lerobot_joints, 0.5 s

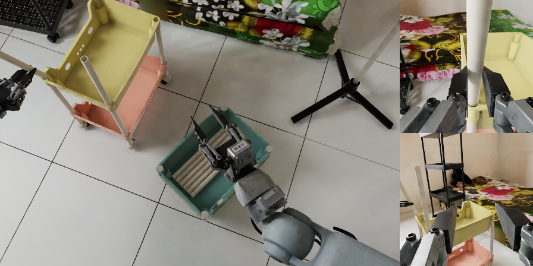R joints 17 40 -76 126 67 16 25, 446 103 582, 58 82 1, 82 -58 0, 44. L joints 103 -46 -74 -94 -51 5 33, 449 574 451, 98 -11 -17, -11 -99 2, 15. Camera 161 -5 1334, 31 12 -94, 37 -93 0
{"right_j1.pos": 16.6, "right_j2.pos": 40.0, "right_j3.pos": -76.3, "right_j4.pos": 126.4, "right_j5.pos": 67.3, "right_j6.pos": 15.6, "right_j7.pos": 25.1, "right_grip.pos": 44, "left_j1.pos": 103.0, "left_j2.pos": -46.5, "left_j3.pos": -74.3, "left_j4.pos": -94.3, "left_j5.pos": -51.2, "left_j6.pos": 4.6, "left_j7.pos": 32.8, "left_grip.pos": 15}

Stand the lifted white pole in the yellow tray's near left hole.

{"right_j1.pos": 16.6, "right_j2.pos": 40.0, "right_j3.pos": -76.3, "right_j4.pos": 126.4, "right_j5.pos": 67.3, "right_j6.pos": 15.6, "right_j7.pos": 25.1, "right_grip.pos": 45, "left_j1.pos": 105.0, "left_j2.pos": -41.7, "left_j3.pos": -76.3, "left_j4.pos": -96.7, "left_j5.pos": -51.8, "left_j6.pos": 15.5, "left_j7.pos": 29.6, "left_grip.pos": 0}
